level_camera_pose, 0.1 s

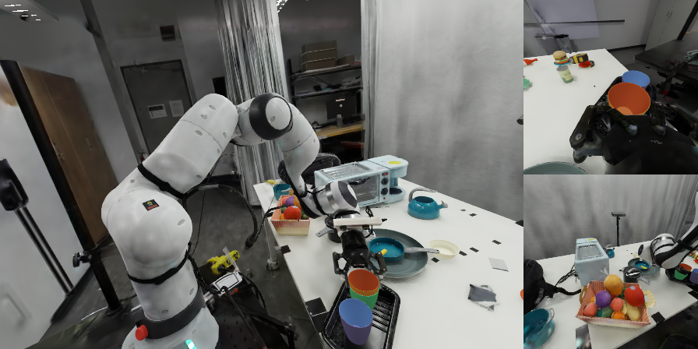R 195 527 460, -17 42 -89, -98 -1 19, 77. Camera 607, -5 31 95, 99 17 0
R549632365483542411402499519077

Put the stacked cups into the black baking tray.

R550633365483542411402499519037
